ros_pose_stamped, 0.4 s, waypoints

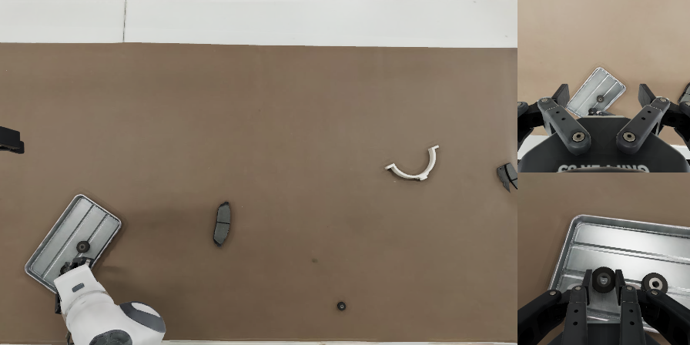R 318 474 34, 27 64 -72, 92 -39 -1, 30. L 561 456 321, 1 0 -100, 11 -99 0, 88. Camera 445 10 887, 14 -1 -99, 0 -100 1
right_pose: {position: {x: 0.3182, y: 0.4736, z: 0.0343}, orientation: {x: -0.774, y: -0.509, z: -0.312, w: 0.210}}
right_gripper: {position: 0.0299}
left_pose: {position: {x: 0.5615, y: 0.4565, z: 0.3209}, orientation: {x: 0.998, y: 0.057, z: 0.006, w: 0.000}}
left_gripper: {position: 0.0878}

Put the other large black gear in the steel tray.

right_pose: {position: {x: 0.3169, y: 0.4747, z: 0.0346}, orientation: {x: -0.774, y: -0.508, z: -0.313, w: 0.213}}
right_gripper: {position: 0.0048}
